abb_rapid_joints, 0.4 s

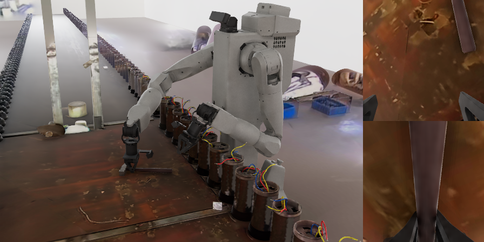R joints -65 -10 91 59 24 12 73, 637 77 13, 0 -1 -100, 43 91 -1, 19. L joints -11 1 6 -133 -86 45 89, 441 249 157, 54 0 -84, -56 -75 -36, 89. Camera 986 1688 864, -33 -88 -34, -94 35 0
T_ROB_R: MoveAbsJ [-65.0,-9.7,90.7,59.2,23.7,12.2,73.2], vmax, fine, tool0;
T_ROB_R: g_MoveTo 19.1;
T_ROB_L: MoveAbsJ [-11.4,0.9,5.6,-133.3,-85.8,45.5,89.2], vmax, fine, tool0;
T_ROB_L: g_MoveTo 89.2;

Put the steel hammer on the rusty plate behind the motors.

T_ROB_R: MoveAbsJ [-66.2,-10.6,89.9,61.6,22.4,11.5,75.5], vmax, fine, tool0;
T_ROB_R: g_MoveTo 0.0;
